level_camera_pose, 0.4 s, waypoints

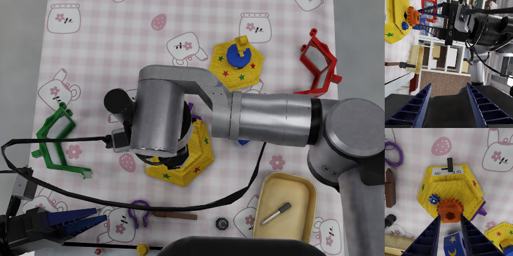R -32 877 162, -1 100 0, -15 0 99, 36. L -168 780 14, 95 -4 32, -9 -98 16, 63. Camera 968, 0 98 21, 100 0 0
R492719291499600500485500599036 L458695254595496532491402516063

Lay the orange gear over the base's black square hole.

R492722291499600500485500599000 L458695254595496532491402516064
